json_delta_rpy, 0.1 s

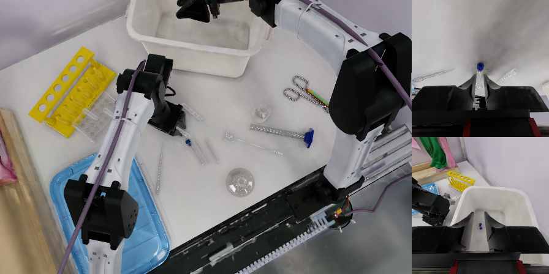R 541 -171 215, 48 85 -19, 87 -50 -3, 27. L 340 -37 12, -10 -5 -99, 58 -81 -2, 23. Camera 141 -27 741, 19 -9 -98, -47 -88 -1

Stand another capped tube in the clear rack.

{"right": {"grip": 0.35}, "left": {"position": {"x": 0.6, "y": -0.2, "z": 0.5}, "grip": 0.29}}
